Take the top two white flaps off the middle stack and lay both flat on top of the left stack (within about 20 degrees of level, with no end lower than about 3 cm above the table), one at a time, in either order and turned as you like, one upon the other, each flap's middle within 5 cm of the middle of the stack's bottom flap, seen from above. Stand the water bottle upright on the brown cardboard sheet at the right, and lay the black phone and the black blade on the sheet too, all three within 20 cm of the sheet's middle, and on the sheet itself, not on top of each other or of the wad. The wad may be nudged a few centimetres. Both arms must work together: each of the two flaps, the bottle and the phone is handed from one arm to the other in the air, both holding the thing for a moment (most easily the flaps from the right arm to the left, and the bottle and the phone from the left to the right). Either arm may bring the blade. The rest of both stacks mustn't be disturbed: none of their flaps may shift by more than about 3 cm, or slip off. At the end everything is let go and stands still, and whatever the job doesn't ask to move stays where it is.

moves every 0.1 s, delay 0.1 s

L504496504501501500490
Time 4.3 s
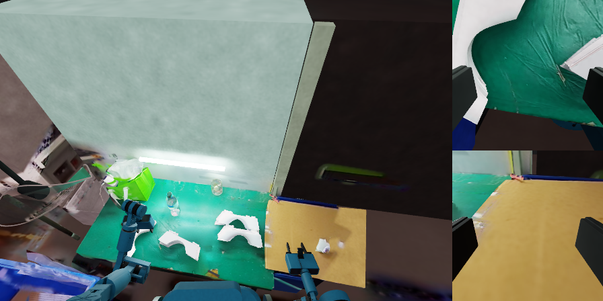C546 R593803357500537593600502499072e595785211 L382802378498600501600502500072e377775322

R501497501 L508493507503502500490
R501497501 L515484515506503499495
L521477521508504499500
L529469528511506499500
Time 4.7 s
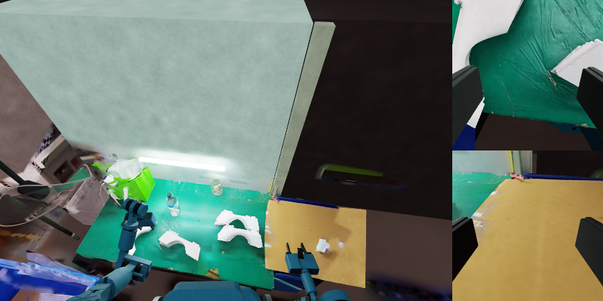C546 R593803357500537593600502499072e595785211 L388796383500600508600501496063e380773325

L534464533513507498500
L535462535513507498500
L535462536513507498500
L532469541514508498500
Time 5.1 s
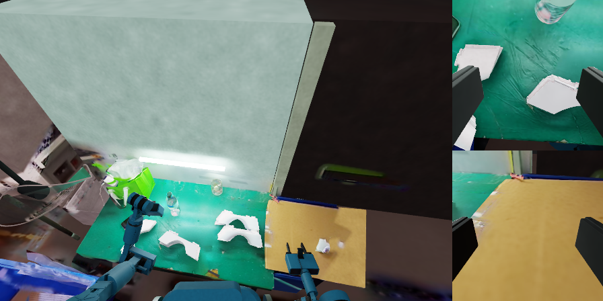C546 R593803357500537593600502499072e595785211 L402780398505596528599499487063e385766333

L528475546514508499500
L520484542512506499500
L514491538510505499500
L508497527507504499500
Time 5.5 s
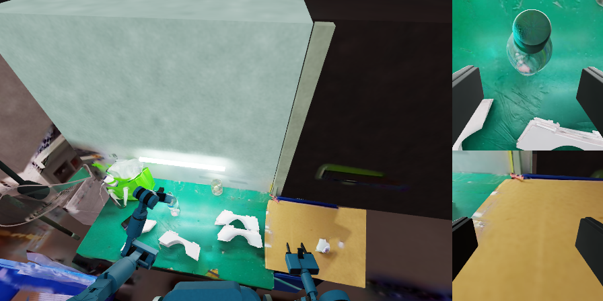C546 R593803357500537593600502499072e595785211 L413772417511589545597500477063e387762337

L505500518504503500500
L502502508
L500501502
hold
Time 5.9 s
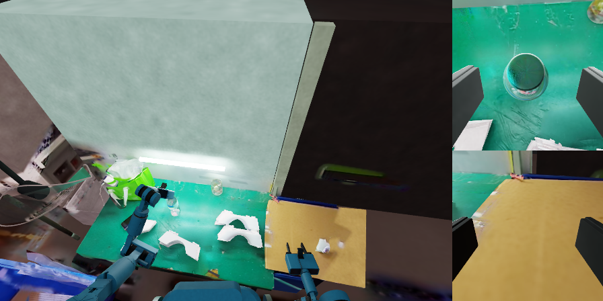C546 R593803357500537593600502499072e595785211 L414771421512587548597501474063e387761337

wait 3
R499497503500500503500 L500506503
R498494507500501506500 L500510506
R496488516499502511500 L500514508
R494483523498502516500e528512534 L500517509500499500500
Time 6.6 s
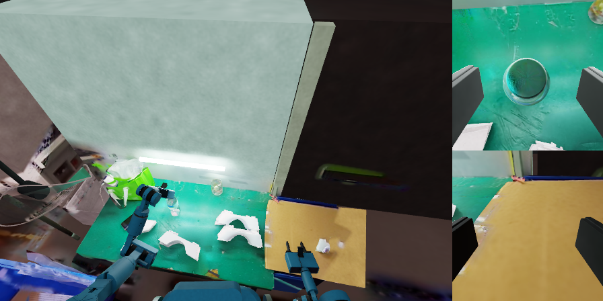C546 R592801360498539592599512497072e598787217 L414774424512587548597501474063e386762337

R493475535499503522500e531516551 L500515507
R492472544499503525500 L500513505
R485471547498504527500 L500507503500500500460
R480472545496505529500 L500502501500500500460
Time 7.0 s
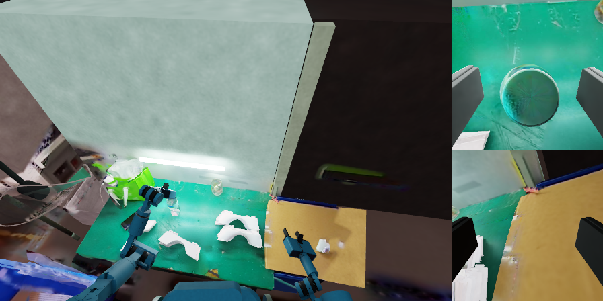C546 R588792376489540591588547490072e603794239 L414779426512587548597501475051e386763336

R470476536495505529500 L500500500500500500470
R464480527494506528500 L500501500500500500485
R458485521492506529500 L500501500500500500488
R454486518492505529500 L500501500500500500489
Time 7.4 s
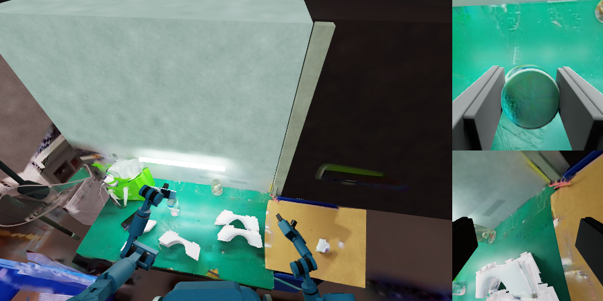C546 R574784388479543588558578476072e591798261 L414779426512587548597501475032e386763336

R454487514491505529500e464498531 L500493500500500500489
R456488511491505529500e471496526 L500485500
R457488508490506527500 L501469501
R456489505489506527500 L501456501
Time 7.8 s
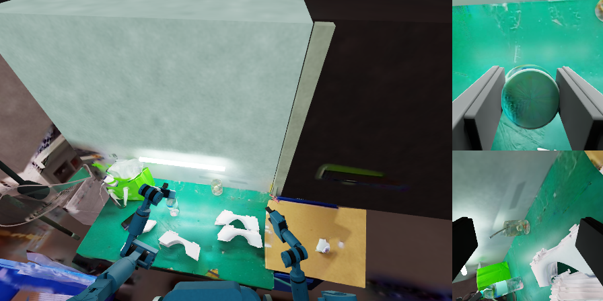C546 R555780393468544584518590460072e576797273 L413774425511588547597502474032e387759339

R455489505489506527500e473493515 L513448499501502500490
R456491504488506527500e480493513 L524447497501505500490
R456492505487506525500 L542457493501508500490
R454492506485506526500 L555467490501510500490
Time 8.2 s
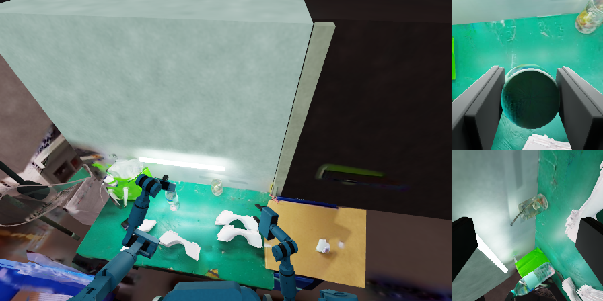C546 R537777395458545579478580443072e563793280 L423754424514587547595502468032e393748346

R452491506485506526500e484491516 L562478487500512499490
R453492505484507525500e501495516 L564485487500513499490e519484506
R454494504483506523500 L564492486500513500490e515486505
R453494504483505523500 L563496486501513501490
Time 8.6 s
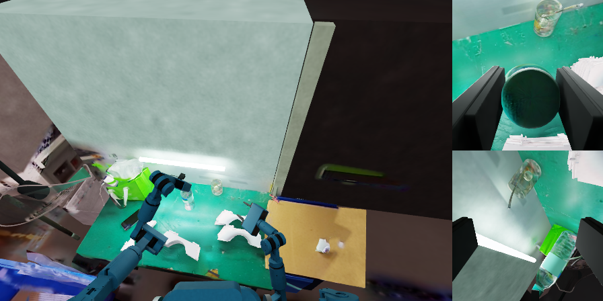C546 R517774397449546572446548431072e556790286 L450747418523587543587501452032e404740349

R455494504484505522500e503495516 L565498486501513500490
R458495504485505521500e506496514 L565498485500513500490e519485503
R466496503488504516500 L556498487500511500490e511481505
R472497502490504513500 L546498490500509500490
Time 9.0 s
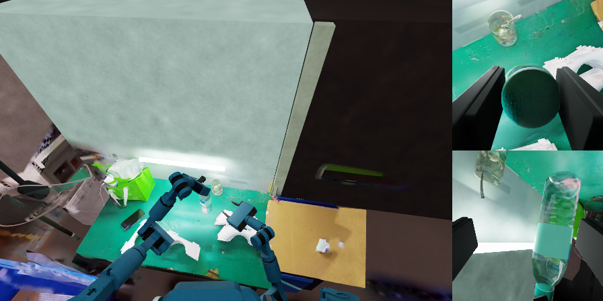C546 R498772398439545566430509429072e556788292 L479747411531587538576501435032e412734350

R481497502493503510500e506499507 L533498493500506500490
R488499501496501506500e512501508 L522498495500504500490e500487504
R496500501 L510499498e493491505
hold
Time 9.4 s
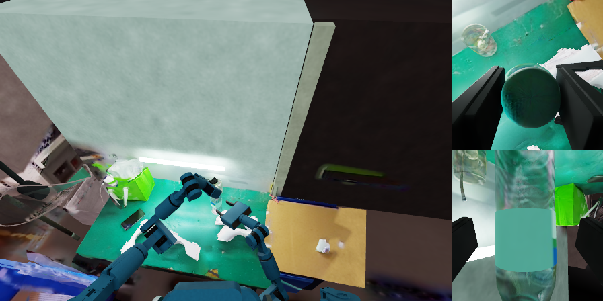C546 R493771398437543565428499431072e556787294 L487746409533587536572501431032e415730351

hold
hold
hold
R495499507
R489498513
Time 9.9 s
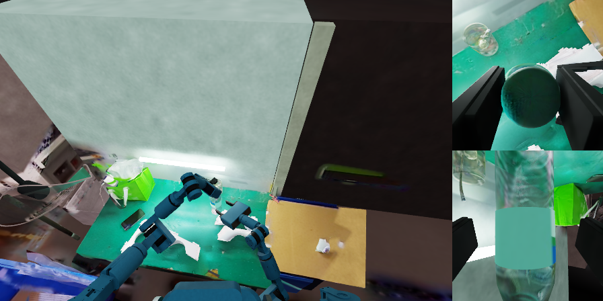C546 R492772399437543565428500431072e557786296 L487746409533587536572501431032e414730351

R484498518e510492523
R480498521e513491527
R485500520
R486499516
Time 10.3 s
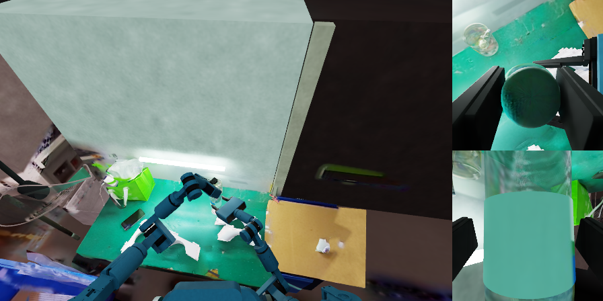C546 R485771408437543565428500431072e560783303 L487746409533587536572501431032e414730351

R492499508500500500483e512495515
R497500502500500500483e521498514
R502501501501500499492
R501500500501500499493
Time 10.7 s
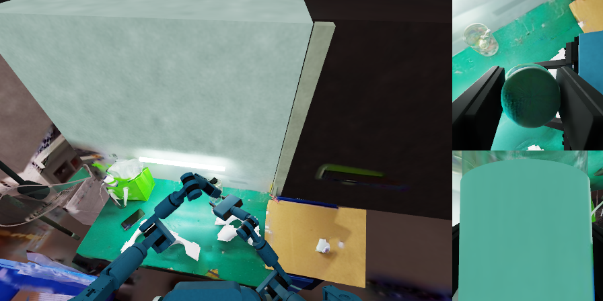C546 R482771409437543565428499431063e563782308 L487746409533587536572501431032e414730351

R500500500500500499493
R500500500500500500493
hold
hold
L500500500500500500540
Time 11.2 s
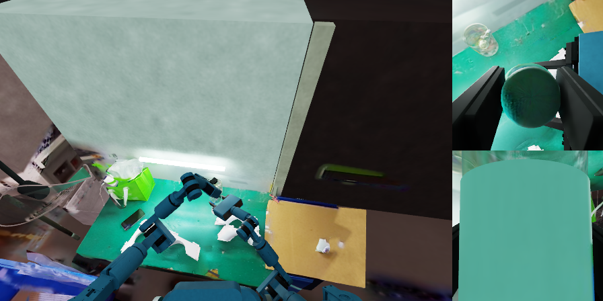C546 R482771409437543565428499431063e564782308 L487746409533587536572501431032e414730351

L500500499500500500540
Re518497511 L498494497500500500530
Re524496515 L495488495500500500514e486486507
R502501501 L487483492e479483509
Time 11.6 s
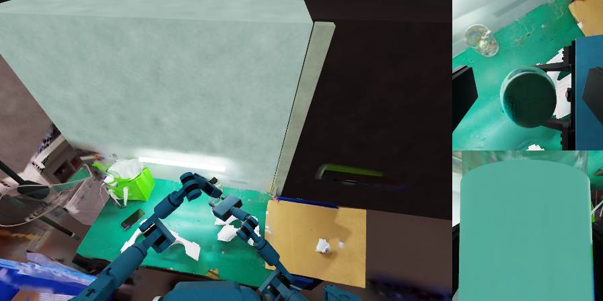C546 R483772410438544565428500431063e567781310 L487743408534587536572500431072e412728352

L477480492
R507501499e524497511 L467497496498500502500
R516501499e532498511 L458513501497499503500
R535502500500503499490 L449525503496499503500
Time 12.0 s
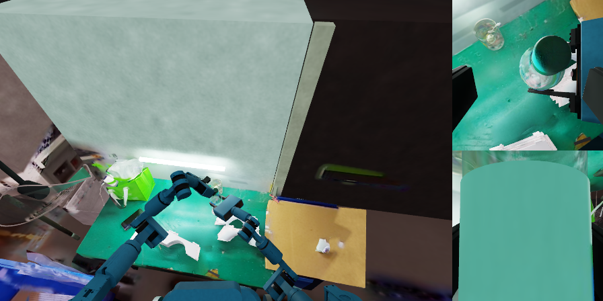C546 R487772410438543565428500431063e574782311 L473741406531588535573502431072e401727354

R548501499500504500490 L444530504496499503500
R560501499500504500490 L441532505496499504500
R567501499499505500490 L441532505496499504500
R569501498499506500490 L441532505496498503500
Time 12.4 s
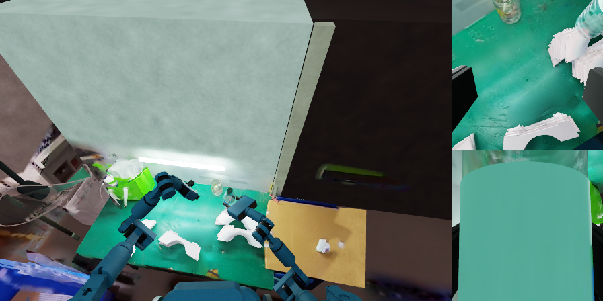C546 R513771409443543569423499437062e590785307 L446756409526592529573501432072e383736351

R569501498500506500490 L441533504496499503500
R569502498500505500490e539505482 L441533504495499504500
R569501498499505500490e536503482 L441532504495498504500
R568501497499505501490 L441532504496498504500e470514485
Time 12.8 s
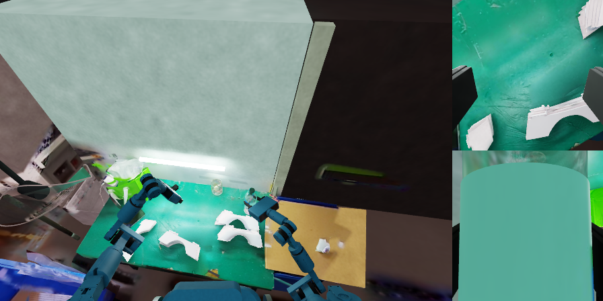C546 R539771408447543573419499442062e605787301 L424768410521595524574501432072e369741347

R568500497499505500490 L441532504496499504500e472513485
R568501498499505500490 L442533504495499503500
R568501499500505500490e535496481 L442533504495498503500
R568506498499506500490e531497478 L442534503496498504500
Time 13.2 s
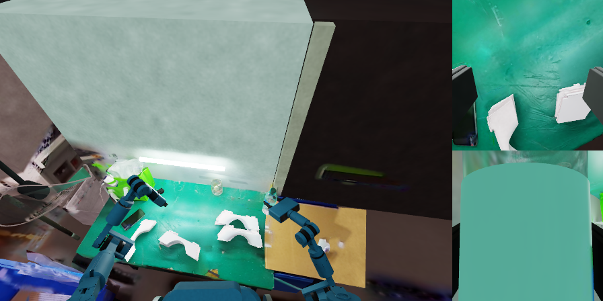C546 R570772408453544577414500448062e620786293 L400781412516597518574501433072e357745341

R566510498499506501490 L443535503496499504500
R566517498499505501490 L444536503496499503500
R565522498499505500490 L444536503496498503500
R561524498499505500490 L444537503496498504500
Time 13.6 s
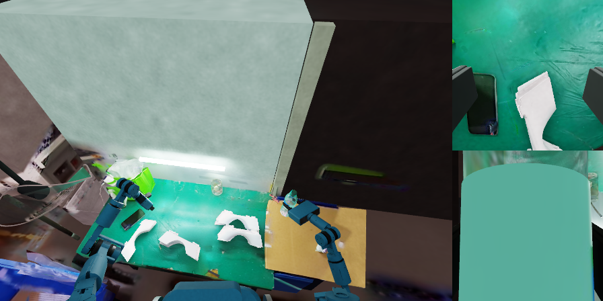C546 R597779407459543580411499455062e631785282 L376797414511599513575501434072e348745336

R557525498499505501490e517495480 L446537503496499504500
R540530499499503501490e507500485 L452533502496499503500
R523532500 L458529502496499502500
R509528500 L472519502498499502500
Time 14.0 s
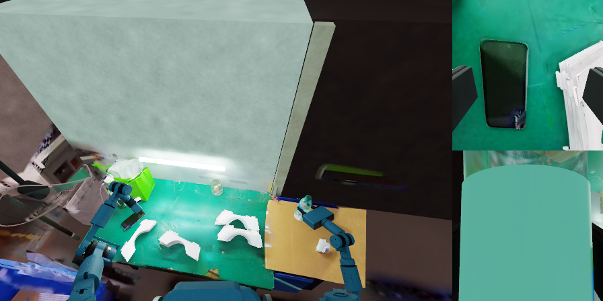C546 R616794406463543582409499459062e635785274 L354813415506600507576500435072e344744335

R502522501 L483511501
R498514501 L492506500
R498509501 L498502500e504501502
R499503501 Le505501502
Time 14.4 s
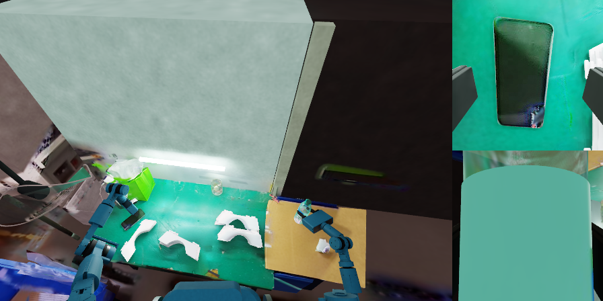C546 R616799406463543582409499459062e634786272 L350814416505600508576501435072e344743335

hold
R499497502
R499497502
R499497501
R499498501
R499497502
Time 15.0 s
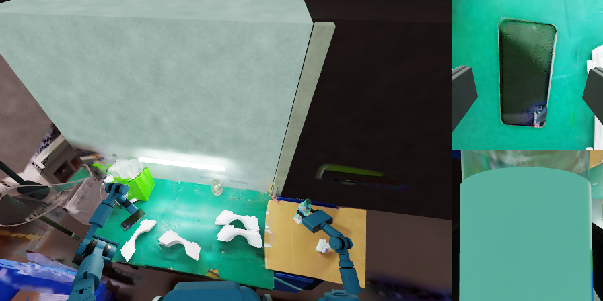C546 R616799407462542582409499459062e634786272 L350814416505600508576501436072e345743335

R499498501
hold
hold
hold
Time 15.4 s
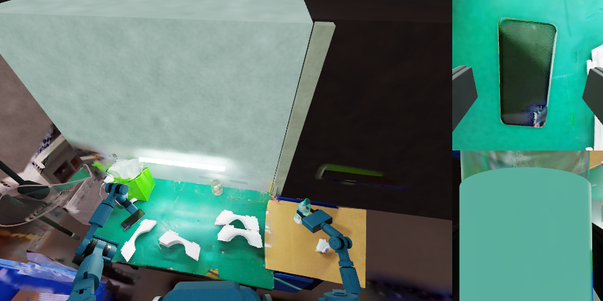C546 R616799407462543582409499459062e634785272 L350814416505600508576501436072e345743335

hold
R500500500500501500514 L499506500
R500500500500501500510 L499511500499501500500
R500500500500500500506 L498521500499502500500
L498528501500502500500
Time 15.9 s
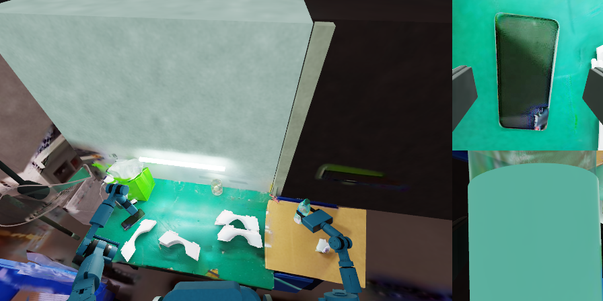C546 R616799407463543582409498460072e634785271 L349819416505600507575501434072e346744335

R504498492 L499526500
R507497484 L500522500
R512496475 L500517500
R514494469 L500514499
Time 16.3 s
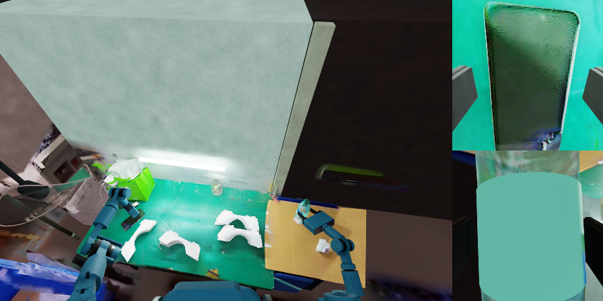C546 R618798401463542582409498460072e636785266 L349828417505600507575501434072e348746336

R513495473 L500507500
R510497480
R505499490
R502500497
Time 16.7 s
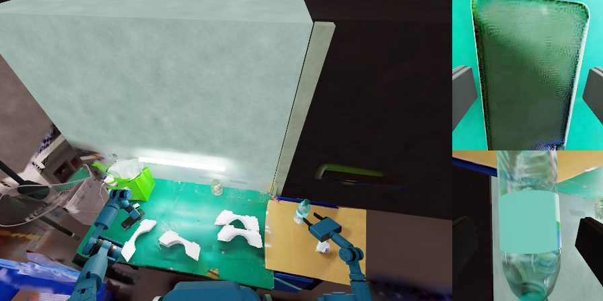C546 R623796392463543583408498460072e639783258 L349831416505600507575500434072e349746336

hold
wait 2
L500503500500501500500
L500506501
L500507501
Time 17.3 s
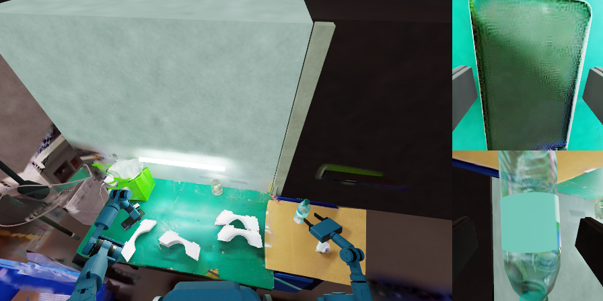C546 R623796392463543583408498460072e639783258 L349833416505600507574500433072e350746337

L500506501
L500504500499500500486
L500501500500500500486
L500500501500500500488
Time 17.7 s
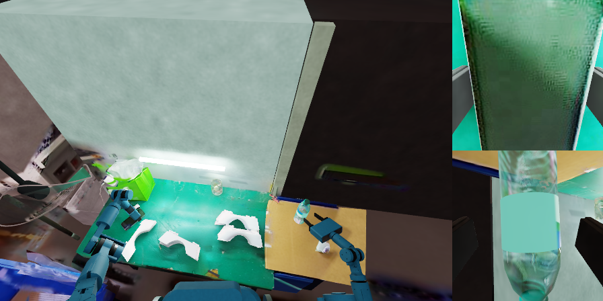C546 R623796392463543583408498460072e639783258 L350833417505600507574500433070e351746337

L500500500500500500488
L500500499500500500488
hold
hold
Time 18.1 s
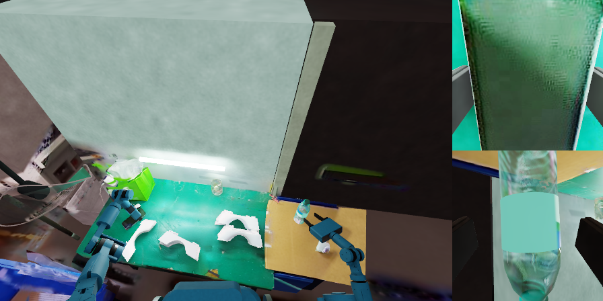C546 R623796392463543583408498460072e639783257 L350834417506600507574500432070e351746337

hold
R496499495499499499500 L499493501
R491498490 L498486501
R482496480497498498500 L497471501500499500490
R474495472496496497500 L497458501500497500490
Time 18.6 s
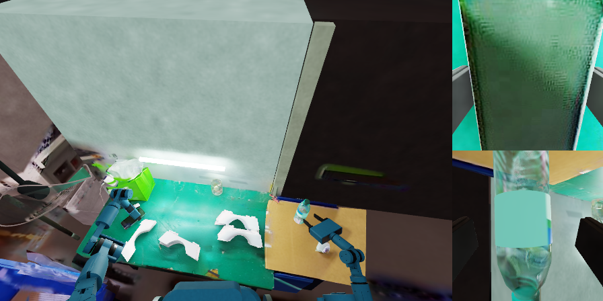C546 R617794386462546580410499457072e639783256 L349825416505600506574500433070e349744337

R459497476495494495500 L502451501501495500490
R447499482493493494500 L507449499501493500490
R440499490493492494500 L523463494500488501490
R438499495493492494500 L537477489500484500490
